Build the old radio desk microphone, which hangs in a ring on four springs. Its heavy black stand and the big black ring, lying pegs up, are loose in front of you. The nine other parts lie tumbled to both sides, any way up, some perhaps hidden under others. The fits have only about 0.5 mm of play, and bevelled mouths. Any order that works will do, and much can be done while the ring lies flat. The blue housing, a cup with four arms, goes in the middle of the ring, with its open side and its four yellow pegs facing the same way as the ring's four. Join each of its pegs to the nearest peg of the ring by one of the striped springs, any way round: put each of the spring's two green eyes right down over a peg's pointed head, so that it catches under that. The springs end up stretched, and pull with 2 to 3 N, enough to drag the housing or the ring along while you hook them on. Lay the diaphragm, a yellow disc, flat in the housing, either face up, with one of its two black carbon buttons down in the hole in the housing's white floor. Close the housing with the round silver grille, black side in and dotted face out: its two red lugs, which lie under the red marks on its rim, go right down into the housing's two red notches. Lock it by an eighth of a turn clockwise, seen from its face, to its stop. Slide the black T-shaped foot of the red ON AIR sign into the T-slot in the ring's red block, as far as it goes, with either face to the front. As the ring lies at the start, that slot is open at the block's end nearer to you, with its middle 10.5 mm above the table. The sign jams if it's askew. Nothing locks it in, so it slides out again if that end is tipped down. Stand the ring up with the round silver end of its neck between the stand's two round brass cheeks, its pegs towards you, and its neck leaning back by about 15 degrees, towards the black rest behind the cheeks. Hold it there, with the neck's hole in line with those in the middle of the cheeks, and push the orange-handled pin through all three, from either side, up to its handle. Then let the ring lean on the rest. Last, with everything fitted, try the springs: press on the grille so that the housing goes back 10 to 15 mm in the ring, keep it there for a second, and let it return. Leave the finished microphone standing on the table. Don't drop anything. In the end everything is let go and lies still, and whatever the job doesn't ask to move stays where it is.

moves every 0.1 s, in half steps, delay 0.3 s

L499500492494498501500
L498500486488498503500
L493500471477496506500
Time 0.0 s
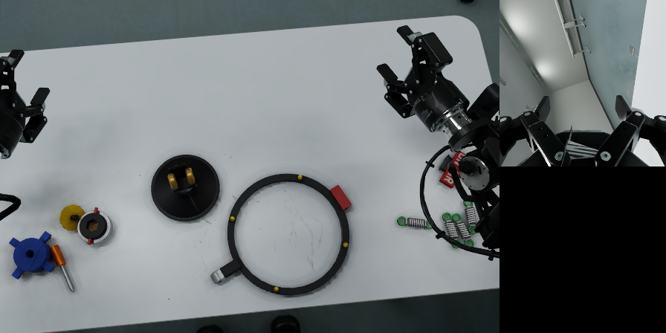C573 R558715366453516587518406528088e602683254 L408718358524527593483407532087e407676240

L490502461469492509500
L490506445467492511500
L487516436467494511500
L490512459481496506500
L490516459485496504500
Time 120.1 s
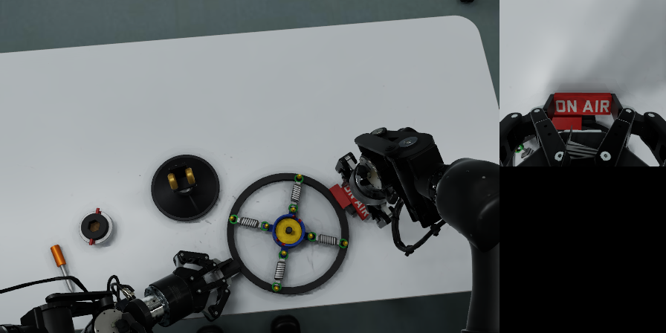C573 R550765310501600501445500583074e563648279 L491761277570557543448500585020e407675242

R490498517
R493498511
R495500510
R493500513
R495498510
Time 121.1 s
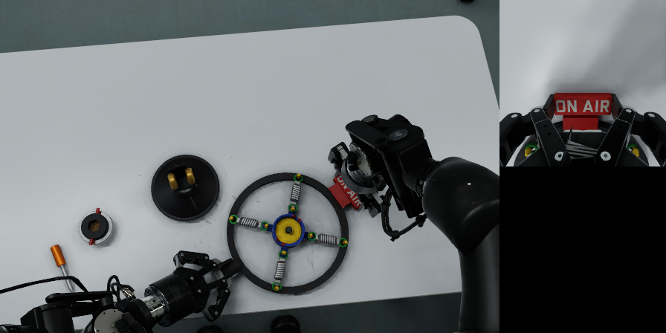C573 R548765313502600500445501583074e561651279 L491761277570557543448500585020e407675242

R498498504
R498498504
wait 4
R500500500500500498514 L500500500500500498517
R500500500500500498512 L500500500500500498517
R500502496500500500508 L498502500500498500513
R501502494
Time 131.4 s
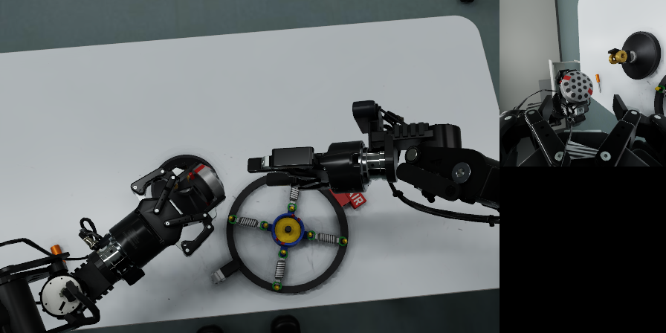C573 R499709306405532503468405498082e589643273 L487711306576500565435490575063e403664242

R505500507 L512510499510500485490
R506502505 L512508497507500487490
R504500502 L514502499509500487490
Re519524490 L514498501512500485490e522560478
Re523528488 L514502501512500485490e522568466
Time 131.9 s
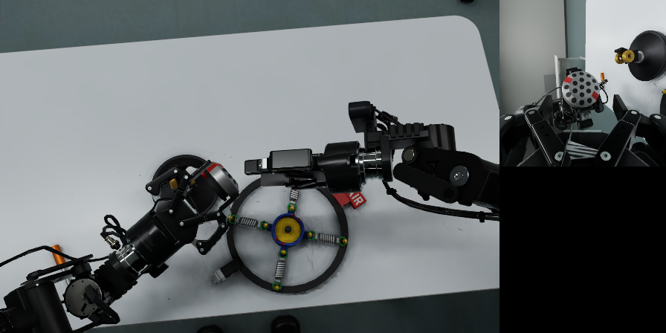C573 R498709306405530502470405497082e592648272 L491711306575485564434490575063e406676240

L504512498503498492490
L502512496
hold
hold
hold
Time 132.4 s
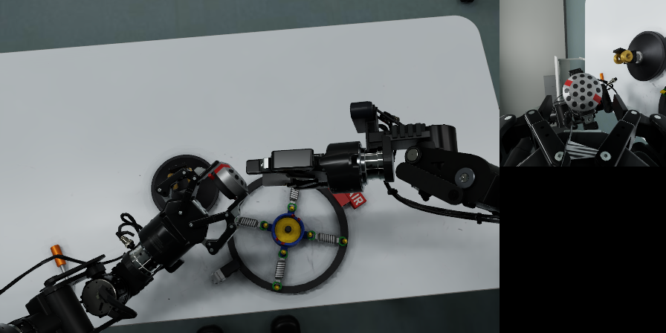C573 R498709306405530503470405497082e594651271 L493711306574474562434490574063e410686236

hold
hold
hold
hold
R488506501
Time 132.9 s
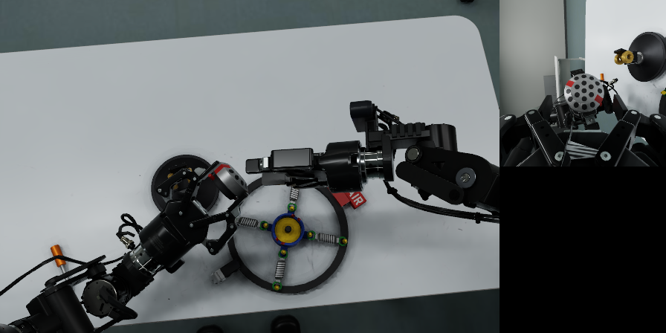C573 R498709306405531503469405497082e594651271 L493711306574474563434491574063e410686236

R476512499
R470512501
R472508501e492528503
R478506502e498528500
R484506500
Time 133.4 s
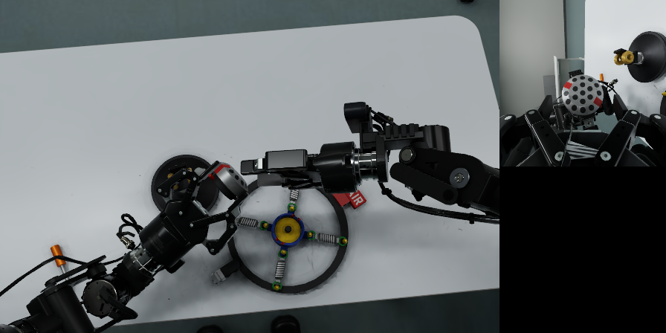C573 R494711306405531502469405497082e592653272 L493710306573474563434491574063e410686236

R484506498
R482504500
R484504502
R486504502
R492502501500502502460e500514498
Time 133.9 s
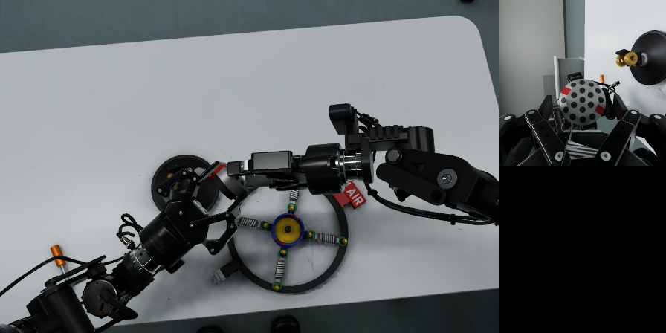C573 R490712306405531502469405497082e591657272 L493710306573474563434491574063e410686236

R496500502500500502460e502512496
R500502500500500500460
R500500502500500500460
R498500502500500500460
R498500502500500500460
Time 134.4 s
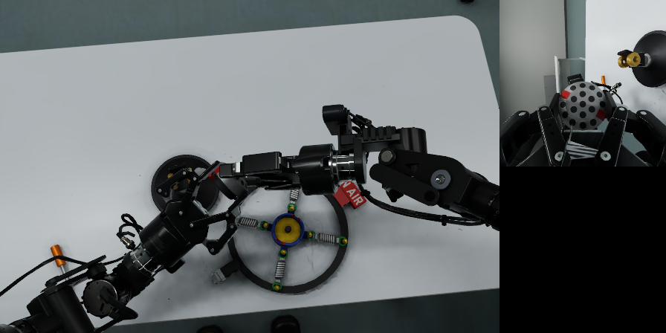C573 R489713306405530502470405497063e590659273 L494710306573474563434491574063e410686236

hold
hold
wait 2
L500498500500500500517
L500498500500500500517
L500500500500500500513
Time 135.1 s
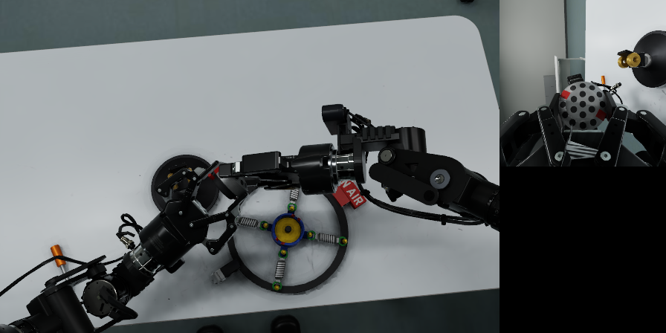C573 R489713307405530502470405497063e590659273 L493711306573474563433491574063e410686236

hold
hold
hold
hold
R508496499 L491504493
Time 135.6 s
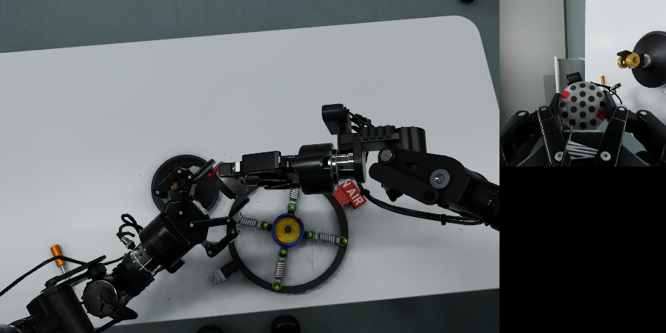C573 R489713307405530502470405497063e590659273 L493710306573474563433491574078e410686236

R514494498 L485506486
R514496501 L487506489
R512498501 L489504491e491518469
R512498499 L489502489e492522463
R512498499 L485512486
R512498499 L487510487
R512498501e515506492 L489504489
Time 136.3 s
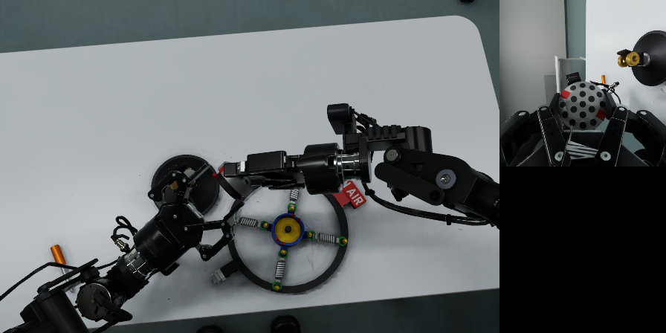C573 R491712307405530502470405497063e592658272 L491711304573473562433490574078e408688232

R512498501e515508492 L489504489e497518470
R510500501 L495504493e499518472
R506502499 L496510496
L500504498
hold
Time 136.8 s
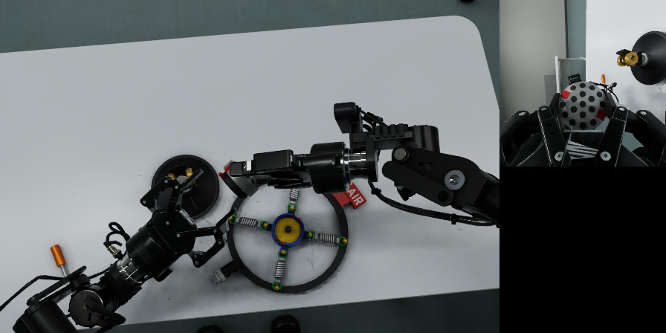C573 R493711307405530502470405497063e594658271 L488712302573473563433490574078e407690227

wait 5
R502502498506498499490 L496500498501506506500
R506504497513494495490 L492500497503510512500
R513508493519488492490 L482500498503514525500
R515510492527482489490 L480500498505518531500e468462495
R517516492529482489490 L472498499507518533500e469462491
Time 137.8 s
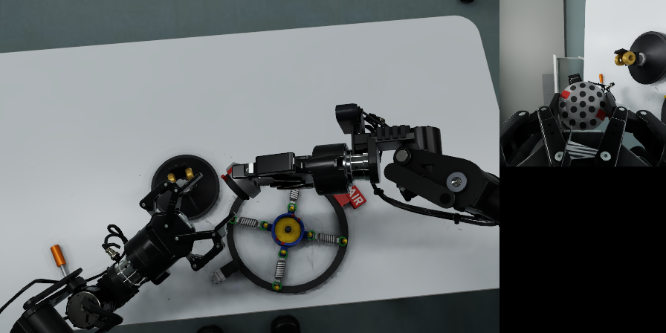C573 R494712306405532501468406492063e594658270 L488713301577476560437488576078e405688226

R517516494529482489490e506504497 L468502497505518533500
R519522494528482487490e507508495 L464508494504520535500
R517524494527484489490 L460508498504520535500
R517526492527482489490 L452518497504518535495
R515526490527482489490 L446520496507518533495
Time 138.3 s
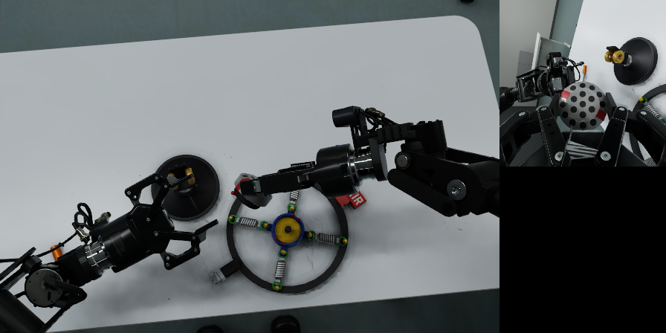C573 R498717303410543495462416462063e595657270 L482714299590499544458470586078e399678227

R515526492529482489490 L442526494507520533494
R515526490529480489490 L442528494506520535500
R515526490527482489490e506504497 L442528496506518535494
R515526490527482489490e507504495 L442526496505518533495
R515526490527482489490 L442526494505520533494e511432545
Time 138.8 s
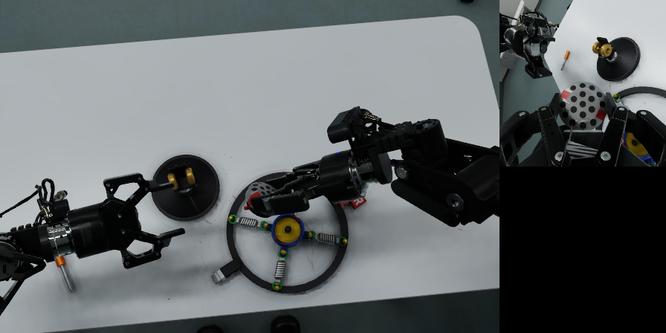C573 R503725300417556493463436432063e596656270 L468722295592529525489458590071e396666231

R515528490527482489490 L444518500508522535500
R515526492529480489490 L447512504511522533494
R515528490530480487490 L450518501509522533495
R515528490530482487490 L448522498507520533494
R515530488527482489490 L448522496507520531500
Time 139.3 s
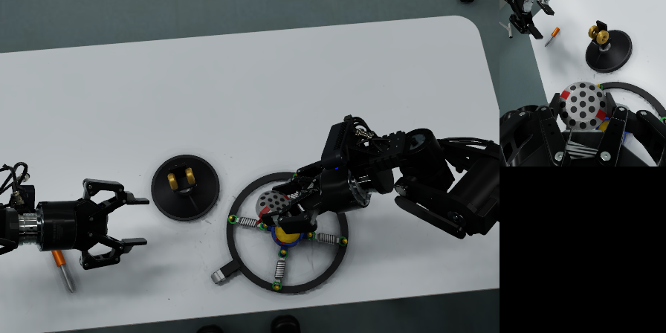C573 R507732298424565494470458414063e597656269 L455730291584553511516457589063e398656237

R517536488527482489490 L448524494507522531494
R517540490527480489490 L446524494505522533495e518474520
R517544488525480489490 L448524494505520533494e520470522
R516550486525482489490 L450522497507522533500
R507546487515490494490 L452522495505522531494
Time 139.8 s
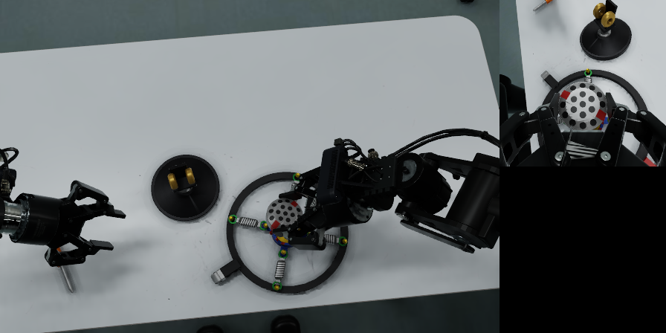C573 R512742296433575502485489402063e597656269 L439739288563577498547464580053e402649242

R499542490504496498490 L450524493505520531495
R498526496 L449526493505520533494
R500510496 L451526491505520531500e518478516
L456526493503520530500e524476521
L464520496503522530500
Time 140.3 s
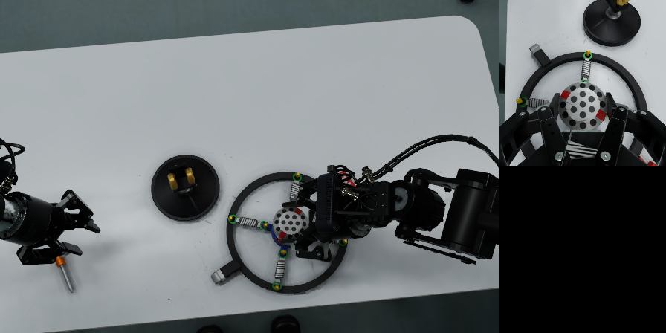C573 R514751294436577505491499400063e596658270 L426746286539592492569477569045e404645245

L484510500504514517500
L484512496502512518500
L476516497503516525500e524484519
L486512497502514518500e526486519
L492508501502512516500
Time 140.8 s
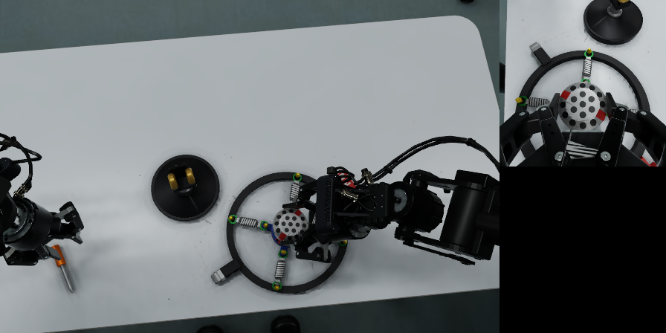C573 R514751294436577505491499400063e596659270 L416752284515598490581493558044e408642248

L490510501502512518500
L490512499500512518500
L492508499501510514500
L492508499501510512500e526490517
L490508499502510514500e532490520
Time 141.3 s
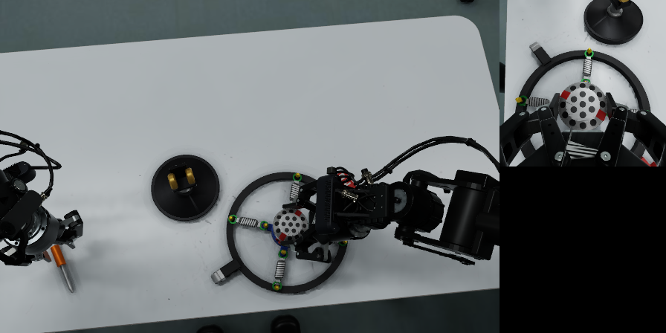C573 R514751294436577505491499400063e596659270 L413755284497600491587507549044e413640252

L496506504502512514500
L498504502501510510500
L498502500500504504500
hold
hold
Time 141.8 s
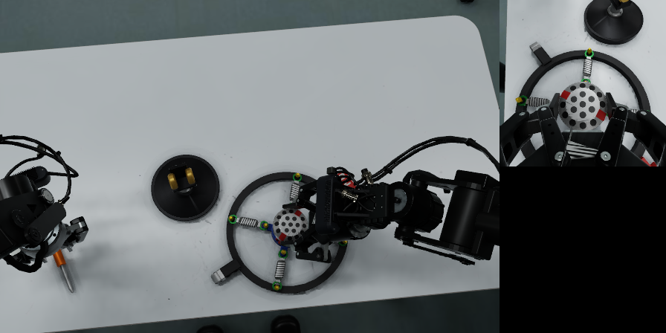C573 R514751294436577505491499400063e595659270 L411758283485599493589516542044e417640255

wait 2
R500504500
R500508500500502498490
R500508498
R500506496
R500508496
R500512498
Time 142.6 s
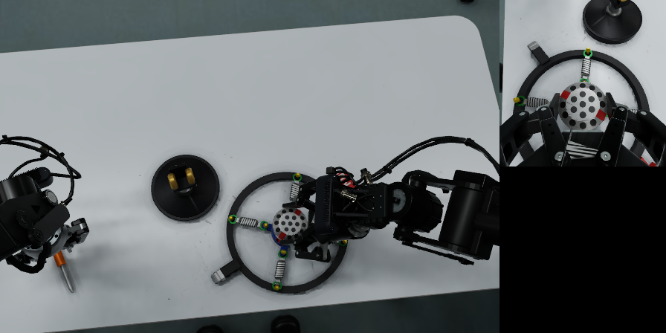C573 R514752294437577506491500400063e595659270 L410758283485599493589517541044e418640255

R500512500
R500512498
R500512498
R502512498
R502510500
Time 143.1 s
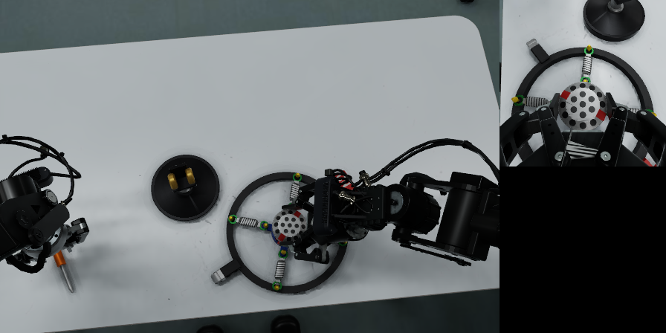C573 R514754294437577506491500400063e594661270 L410757283485599493589517541044e418640255

R502510500
R502508500
R502504498
hold
hold
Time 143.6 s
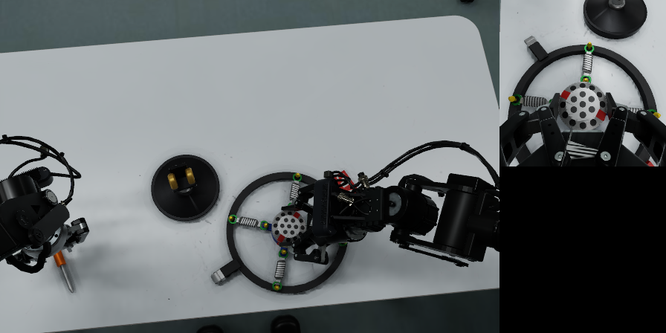C573 R514756294437577506491500400063e594662270 L410757283485599493589517541044e418640255

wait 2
R502502500498508500490
R502502500498516500490
R502502502500528500490
R504502502500538500490
R506502501498540500490
R506502501498540500490
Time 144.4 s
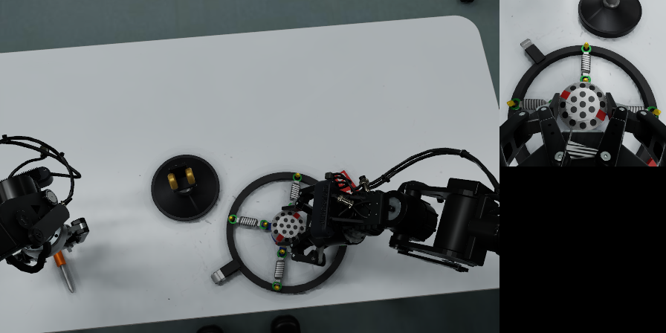C573 R513756295438577515476500403063e596664269 L410757283485599493589517541044e418640255

R504502498498540498490
R504502498498538500490
R502502498498536500490
R500502496498536500490
R498502496500532502490
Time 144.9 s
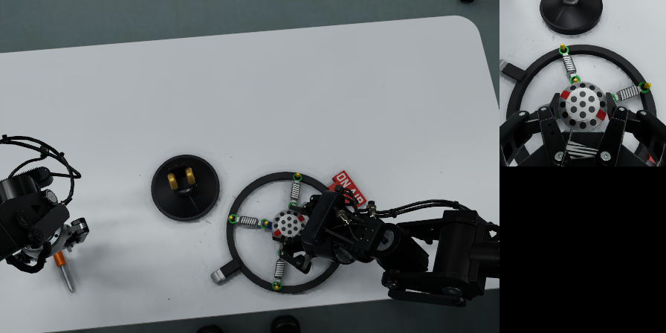C573 R515756296447577535445500416063e598668266 L410757283485599493589517541044e418640255

R496502496500528502490
R497502494498528500490
R498504498493522507490
R497502494500516500490
R497502494501518494490e307354612
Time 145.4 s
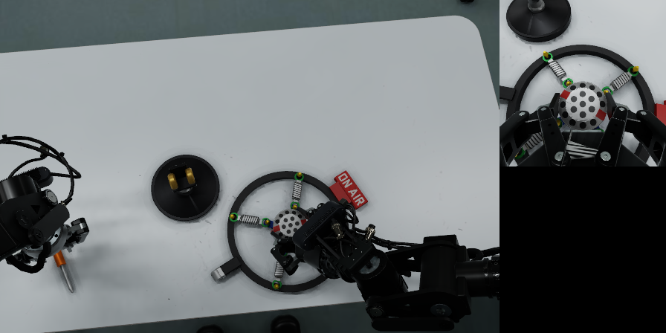C573 R515756297459577549423499436063e595673266 L410757283485599493589517541044e418640255

R497500494503518488490e302378587
R500498498505506488490e367430540
R500500500500500500490
R500500500500500500490
R500504496496508502490
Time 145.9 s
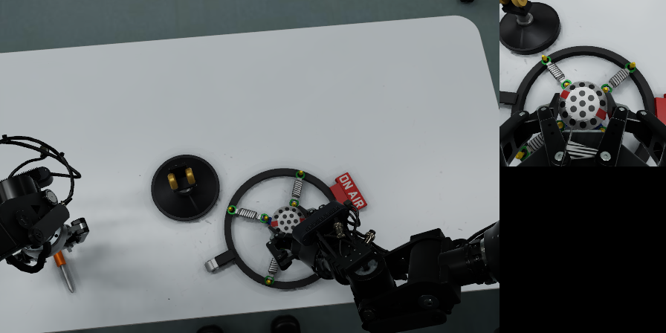C573 R516755297462576552415493447064e587667272 L410757283485599493589517541044e418640255

R498496504
R498496504
R500498502
R500498502
R500498502502500500514 L498508500
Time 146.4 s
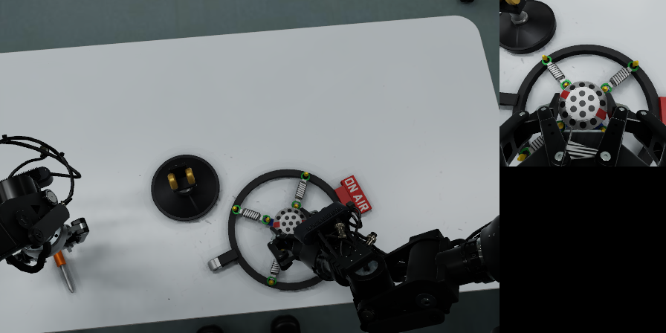C573 R516756297462577552415493447063e586666273 L410757283485599493589517541044e418640255

R500498502502500500514 L496516498
R500484500500494500512e486462515 L495526493
R504472496500486500500e492444515 L493532493
R501454494500484502500 L494524495
R507448489494492501500 L498512496e513506507
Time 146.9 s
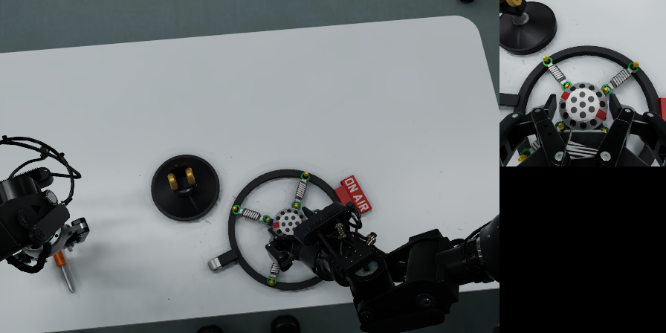C573 R516754297460577550417493445076e587662273 L410761283485599493590516542044e419642256

R510452483485510504500 L498508498e513502507
R508458481483526506500 L500506502
R506468479481532506500e487464505 L500506502
R502472478479532506500e481462508 L500508498
R500478482481528506496 L500506498
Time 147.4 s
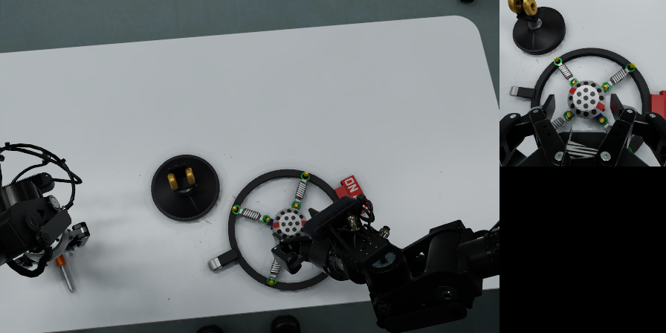C573 R518744293461580545415487450076e588652274 L409763283485599493590517541044e420644257

R498486484481530508500 L500504498
R503498486481532506493e483484506
R499500488481530506495e483488506
R499502488481530506492
R499502492481532506494
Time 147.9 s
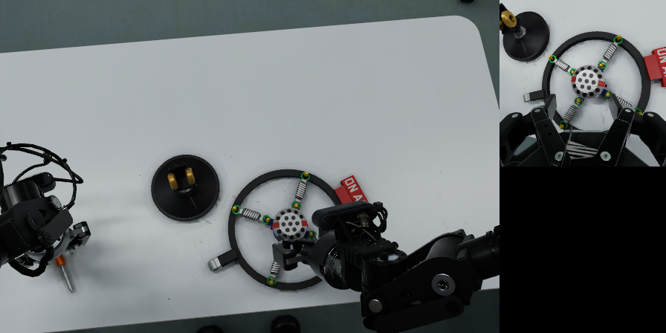C573 R520741287471588538404475485070e587648275 L409764283485599493590517541044e420645257

R501506488479534506492
R501504490481534506495e492492503
R501504490481532506493e490488503
R501502494483530506495
R501504494481532506492
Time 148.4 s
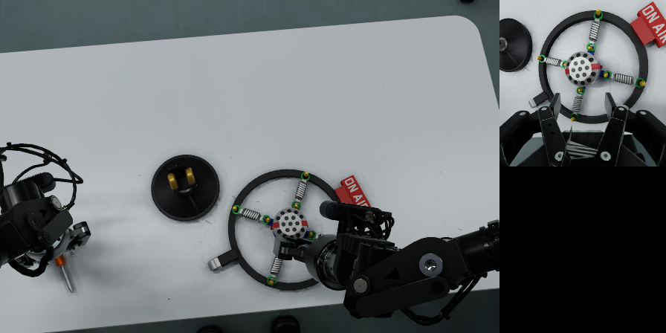C573 R521742283477593529406472517060e586648275 L409764283485599493590517541044e420645257

R503506492479534506495
R505506492481536506493e500494500
R505506490481536504495e498488500
R504504496483532504492 Le510498505
R501504494481532506494 Le510498505
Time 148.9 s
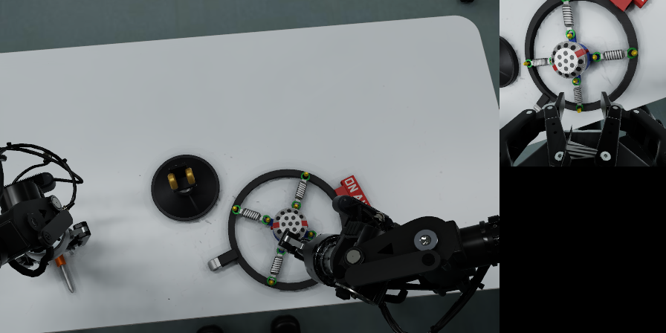C573 R522743278480597516419475553049e587649275 L409764283485599493590517541044e420645257

R507510493481534504493e508504497
R507512493481534504500e506500497
R507522493481534504500
R507530489481536504500
R510538485483532504500
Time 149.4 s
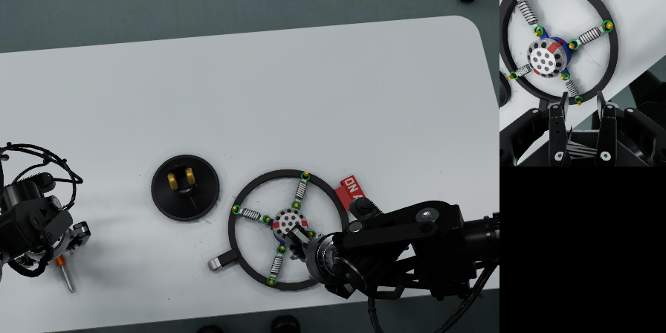C573 R522745275479598503439485577040e588651274 L409764283485599493589517541044e421645258

R509536487487524505500e502510498
R509532489488520503500e494498503
R506522501494512499500
R502518500496510500500
R503518494496510502500
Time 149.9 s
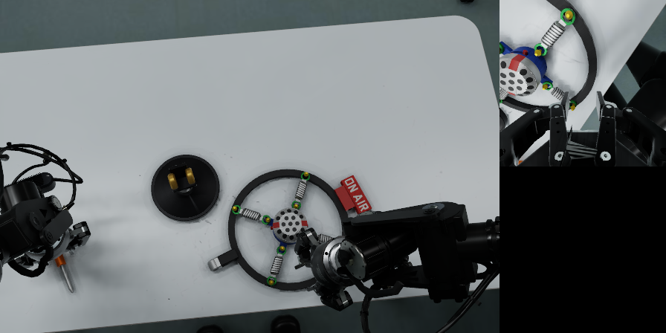C573 R524753271476597494458495591040e590655273 L409764283485599493589517541044e421645258

R504516496496510502500e491494505
R504514496496510500500e487486507
R504514504500508500500
R502514500498508502500
R506512499498506500500e489492505
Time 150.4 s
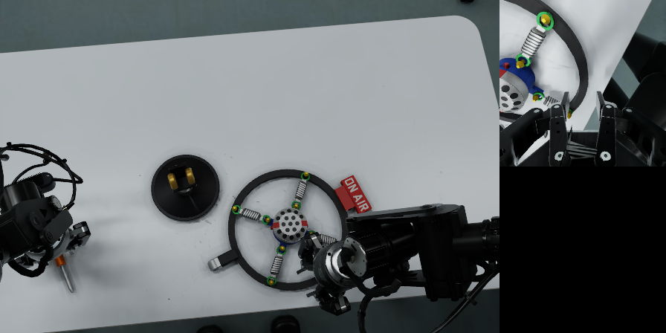C573 R524756269475596492466499594040e589655274 L409764283485599493589517541044e421645258

R504506502e487488507
R501500508
R501500506
R501502506
R502502504
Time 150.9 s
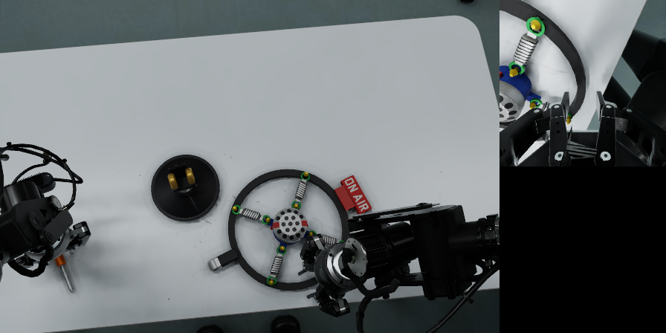C573 R525758268474596491469500595040e587654274 L409764283485599493589517541044e421645258

R502502504
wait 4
L500500498
L500500498500500500460
L500500498500500500460
L496500496500500502470
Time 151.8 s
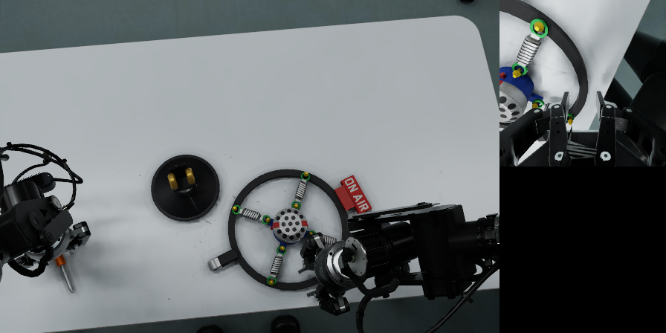C573 R525758269474596492469500595040e587654274 L409764283485599493589517541044e421645258

L498500498500500502484
L500500498500500500485
L500500500500500500485
L502492500
L502486502
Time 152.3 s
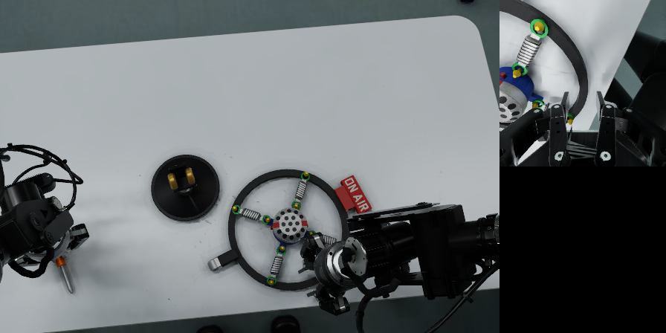C573 R525758269474596492469500595040e587654274 L409764283484599493589517542016e421644258

L504470504
L504456504
L503454506
L501456508
L499474506
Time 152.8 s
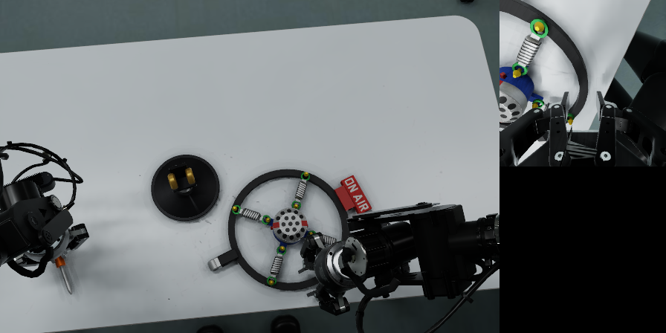C573 R525758269474596492469500595040e587654274 L410759282484598492589517541016e421641257

L500490504
hold
hold
L498498504
L498498504
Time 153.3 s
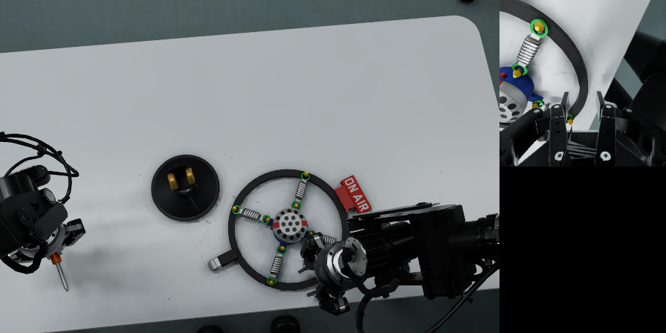C573 R525758269474596492469500595040e587654274 L411754283485599493589517541016e421636256

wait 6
R500506500
R500514500
R500522498
R500528498e479506508
R500522498e479500508
R500510502
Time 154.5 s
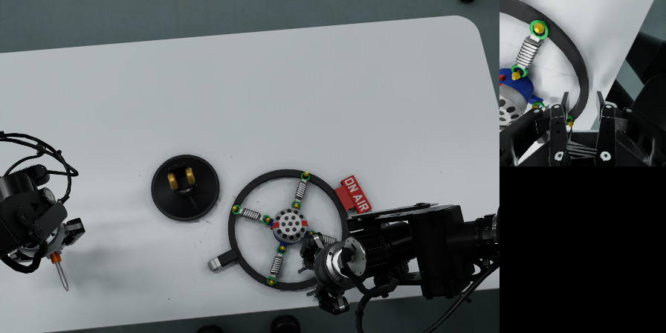C573 R525761269474596492469499595040e586655275 L410754283484599493589517542016e421636256

R498504502500500500460
R500502500500500500460
R500500498500500500473
R500500500500500500486
R500500500500500500487
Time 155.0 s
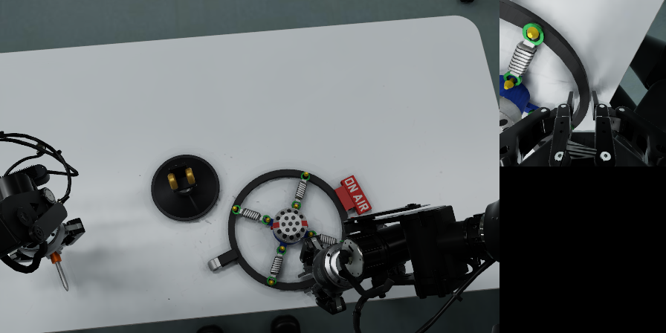C573 R525764269474596492469500595014e584656275 L410754283484599493589517542016e421636256

R500500500500500500487
R500496500
R500490500
R500480500
R500472502e496468504
R498468504e494462503
R497468508
R497470508
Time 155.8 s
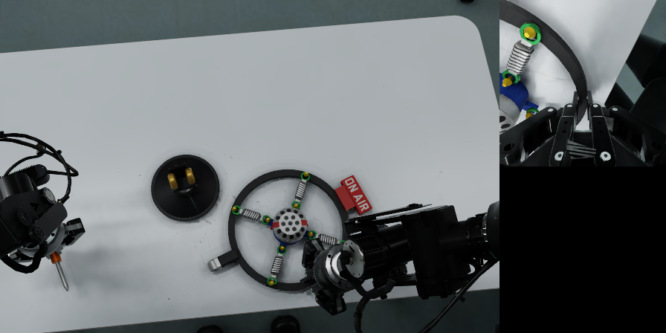C573 R525761268474596491469501595014e584654276 L410754283484599493589517542016e421636256

R499474506
R497484506
R498494504e492486501
R498496504e492490503
R498496504
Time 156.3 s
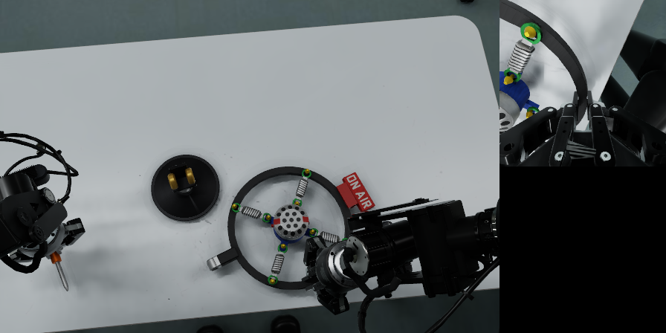C573 R525755268474596491468500595014e584648276 L410754283484599493589517542016e421636256

R496498502
R496498502
hold
hold
R499488506502496496490 L508494505504494496490
